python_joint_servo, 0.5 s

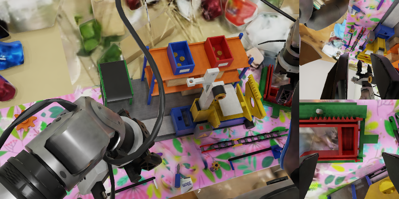R joints -95 -45 137 36 -107 -32 -44, 278 -264 67, -13 -15 -98, -84 55 3, 81. L joints -90 99 -66 -45 104 -55 45, 159 98 212, -4 -52 -85, 97 18 -16, 27. Camera 20 194 715, 40 -21 -89, -28 -95 10
right.servo_j([-1.659, -0.787, 2.385, 0.627, -1.874, -0.565, -0.762])
right.gripper.move(0.081)
left.servo_j([-1.564, 1.724, -1.157, -0.790, 1.808, -0.964, 0.791])
left.gripper.move(0.027)

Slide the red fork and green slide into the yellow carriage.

right.servo_j([-1.735, -0.687, 2.400, 0.538, -1.846, -0.777, -0.726])
left.gripper.move(0.028)
